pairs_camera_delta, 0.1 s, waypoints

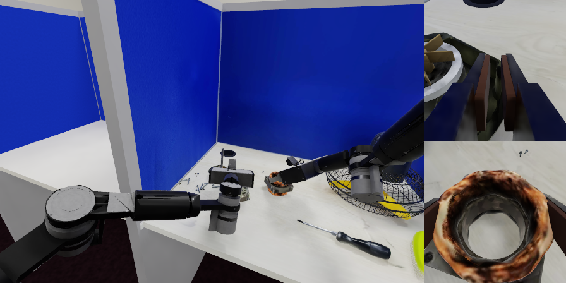R 243 128 725, -39 34 86, 87 -19 46, 65. L 77 118 801, 10 0 99, 99 7 -10, 7. Base. Camera 473, 3 -91 -42

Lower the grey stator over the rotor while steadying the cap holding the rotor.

R: position x=+0 y=+0 z=+0 rotation rx=+0.6 ry=+0.3 rz=-0.2 grip=-40 | L: position x=+0 y=+0 z=+0 rotation rx=+0.1 ry=+0.1 rz=+0.4 grip=-3 | base forward=+0 left=+1 turn_left=+0.0
